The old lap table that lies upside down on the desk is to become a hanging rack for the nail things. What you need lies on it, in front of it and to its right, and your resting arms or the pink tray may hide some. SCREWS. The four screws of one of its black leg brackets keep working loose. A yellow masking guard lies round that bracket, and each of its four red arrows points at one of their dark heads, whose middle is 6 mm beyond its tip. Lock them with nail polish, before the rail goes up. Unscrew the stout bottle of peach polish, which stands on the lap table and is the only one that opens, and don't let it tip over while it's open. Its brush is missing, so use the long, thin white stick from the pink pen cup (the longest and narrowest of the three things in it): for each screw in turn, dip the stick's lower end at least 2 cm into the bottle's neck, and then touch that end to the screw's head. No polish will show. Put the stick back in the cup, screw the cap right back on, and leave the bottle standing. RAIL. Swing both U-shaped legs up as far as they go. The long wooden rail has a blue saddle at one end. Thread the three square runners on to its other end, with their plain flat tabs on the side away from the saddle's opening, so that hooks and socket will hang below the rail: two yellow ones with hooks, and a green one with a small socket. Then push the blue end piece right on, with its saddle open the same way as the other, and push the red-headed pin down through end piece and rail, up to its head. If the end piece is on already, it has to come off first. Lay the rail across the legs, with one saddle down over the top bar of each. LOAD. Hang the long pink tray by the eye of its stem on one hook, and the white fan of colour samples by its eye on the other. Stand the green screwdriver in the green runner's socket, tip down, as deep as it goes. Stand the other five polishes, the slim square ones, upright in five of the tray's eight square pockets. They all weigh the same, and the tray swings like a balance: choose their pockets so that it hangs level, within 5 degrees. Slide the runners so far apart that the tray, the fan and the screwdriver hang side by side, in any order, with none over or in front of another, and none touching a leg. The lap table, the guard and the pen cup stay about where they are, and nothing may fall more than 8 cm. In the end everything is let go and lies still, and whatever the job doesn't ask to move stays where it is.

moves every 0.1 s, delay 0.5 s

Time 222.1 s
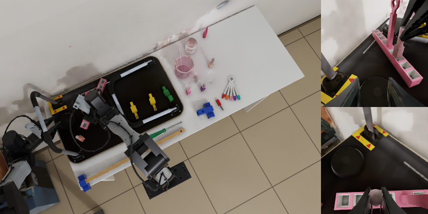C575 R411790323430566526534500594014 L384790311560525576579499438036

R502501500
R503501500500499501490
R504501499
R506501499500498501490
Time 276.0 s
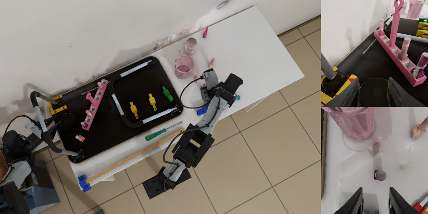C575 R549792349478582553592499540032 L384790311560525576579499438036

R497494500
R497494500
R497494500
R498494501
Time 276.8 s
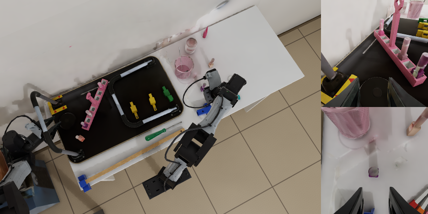C575 R551791348478582553591499541032 L384790311560525576579499438036

hold
hold
R497507505500502500500
R494513509500503500500
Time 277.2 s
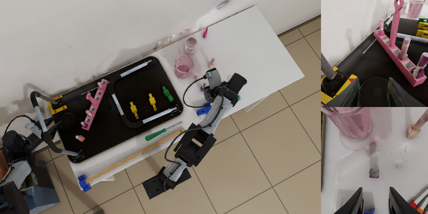C575 R551790348477582553591499541032 L384790311560525576579499438036

R493517512500505500500
R493517509499504500500
R496517509499504500500
R500515508499504499500
R500516507498503499500
R499517506498503499500
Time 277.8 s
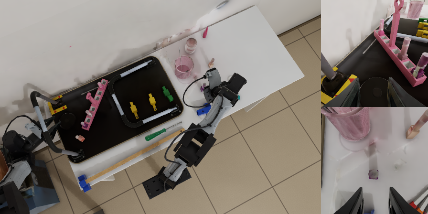C575 R549792350477581554592499540032 L384790311560525576579499438036

R498516505498502499500
R499515505499503498500
R498515505498503498500
R499513503498503499500
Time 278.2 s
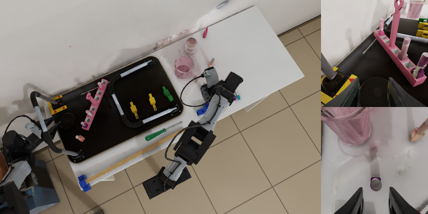C575 R549794352477581555592500539032 L384790311560525576579499438036

R500511502498502499500
R501509501498502499500
R501507501498502499500
R501507501499502499500
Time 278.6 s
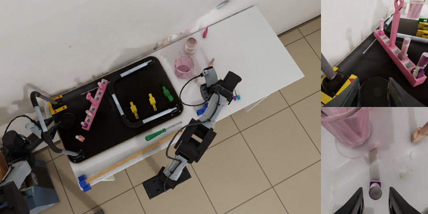C575 R548797354477581555592500539032 L384790311560525576579499438036

R501506501
R501505500
R500505500
R499504499
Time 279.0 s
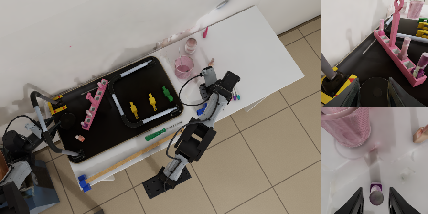C575 R548798354477581554592500539032 L384790311560525576579499438036

R499503499
hold
hold
hold
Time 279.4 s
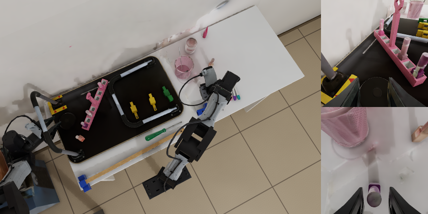C575 R548799355479581554593499538032 L384790311560525576579499438036

hold
R500499500500500500492
R500499500500500500492
R500499500500500500484
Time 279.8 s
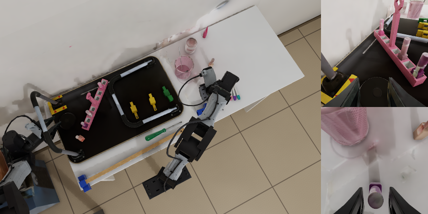C575 R548800354479582554593500537032 L384790311560525576579499438036

R500499500500500500485
R500499500500500500488
R500499500500500500490
R500499500500500500495
R500499500500500500495
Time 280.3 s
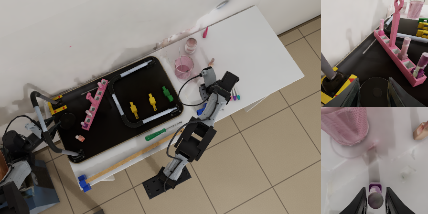C575 R548800354479582554593500537017 L384790311560525576579499438036

R500488500500500500495
R500477500
R500466500
R500457501
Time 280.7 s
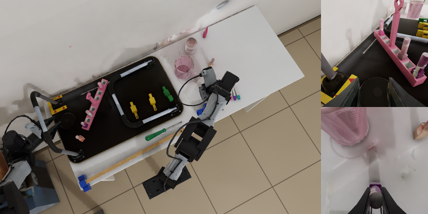C575 R548800354479582554593500537013 L384790311560525576579499438036

R485464501501497499490
R468472499501493499490
R470479499501494499490
R466484498502492499490
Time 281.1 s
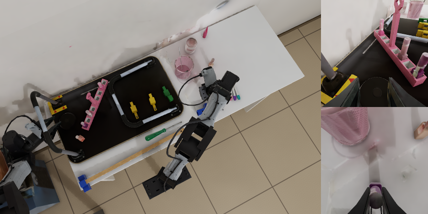C575 R548798354478582552593501537014 L384790311560525576579499438036

R466487497502492500490
R459488497502491500490
R466486500503492499490
R465484501503492499490
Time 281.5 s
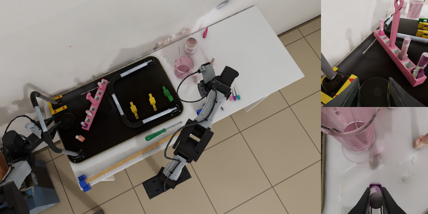C575 R540791356475582551590500543014 L384790311560525576579499438036

R465483501504492499490
R460484500503490499490
R466485500503492499490
R467485500503492499490
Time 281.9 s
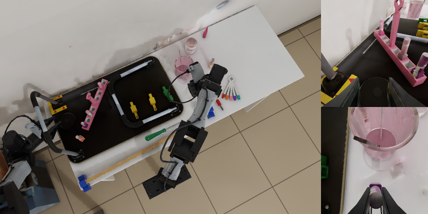C575 R528791356470583547586502552014 L384790311560525576579499438036

R466486499503492500490
R460486499503490500490
R466486499503491500490
R466485499503492500490
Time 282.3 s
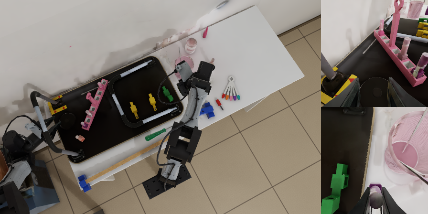C575 R516790357465583544580501560014 L384790311560525576579499438036

R466484500503492500490
R459483500503490500490
R466483501503492500490
R468482503503492500490
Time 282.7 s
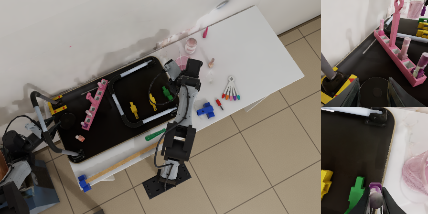C575 R504789357461583540573501568014 L384790311560525576579499438036

R467483505503492500490
R462485505503491500490
R467490503502492500490
R467495502500493500490
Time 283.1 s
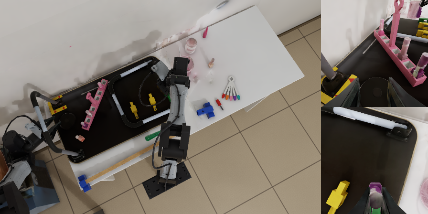C575 R492789356457583536566501575014 L384790311560525576579499438036

R467496503499493500490
R461494505500492500490
R467494503501493500490
R467494502500493500490
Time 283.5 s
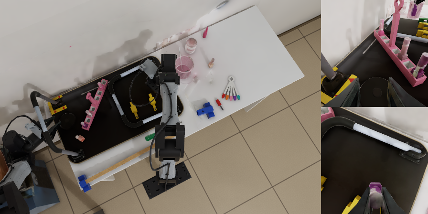C575 R479785357453582534557499582014 L384790311560525576579499438036

R467494503500493500490
R461494505500491500490
R469495502500493500490
R469496501500493500490
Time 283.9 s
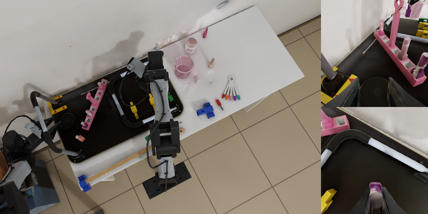C575 R468785358450582529549499587014 L384790311560525576579499438036

R468495501500494500490
R465494504500493500490
R459494502500493500490
R458495501499495500490
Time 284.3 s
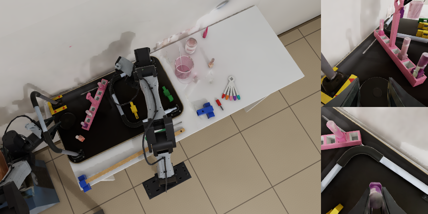C575 R456784359448582525541499591014 L384790311560525576579499438036

R471497501
R473497501499499500490
R474497502
R481496504
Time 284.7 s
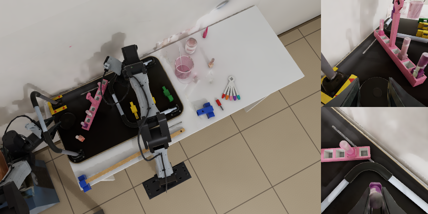C575 R443782359446582520533498594014 L384790311560525576579499438036

R482497502
R486497502
R491504504
R494510504
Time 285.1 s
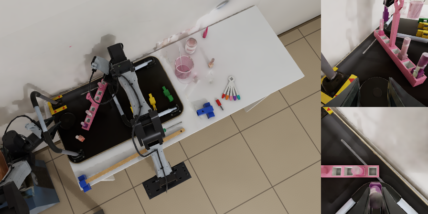C575 R433782360445582519530498595014 L384790311560525576579499438036

R498515503
R500513504
R499511504
R498509505
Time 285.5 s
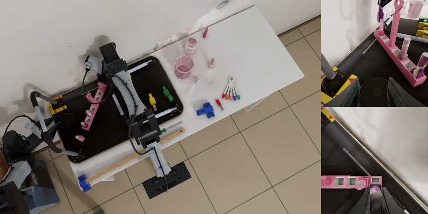C575 R428782360445582518530499595014 L384790311560525576579499438036

R498510505
R499510505
R498509505
R498509505
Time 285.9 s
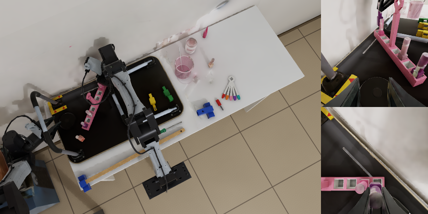C575 R428786359446582517531500595014 L384790311560525576579499438036

R499507504
R499505504
R499503504
R499502504
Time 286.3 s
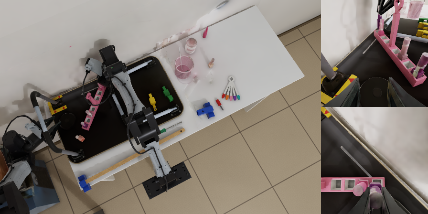C575 R428788359446582518531500595014 L384790311560525576579499438036

R499503503
R499503503
R500503503
R500502502
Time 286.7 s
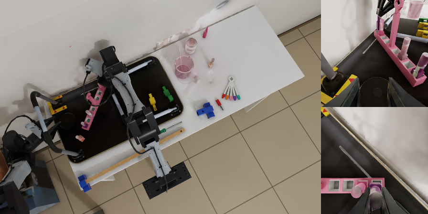C575 R428789359446582518531499595014 L384790311560525576579499438036

hold
hold
hold
hold
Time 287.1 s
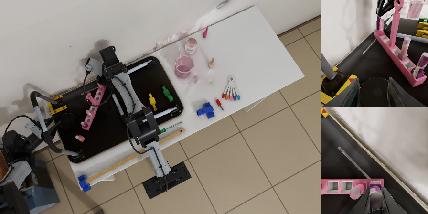C575 R428790360446582519531499595014 L384790311560525576579499438036

R501502499501499500490
R501504499
R501504499
R501501501
R501501500
R500501500
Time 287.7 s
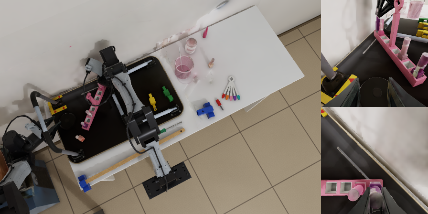C575 R428791360446582519531499595014 L384790311560525576579499438036

R500501500
R500501500
hold
hold
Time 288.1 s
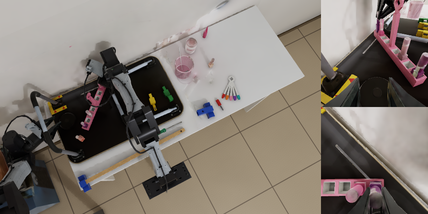C575 R428793360446582519531499595014 L384790311560525576579499438036

R500497500
R500497500
R500497500
R500497500
